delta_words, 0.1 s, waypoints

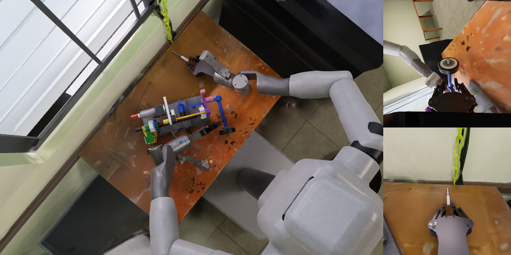R 8 1312 356, -76 44 48, 54 0 84, 20. L 107 1253 93, 81 35 48, -36 93 -7, 28. Camera 1330, 1 100 7, 100 -1 0

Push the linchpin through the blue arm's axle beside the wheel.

R left 7 down 4 away 5 tipaway 0 close 1 L down 1 near 1 open 1
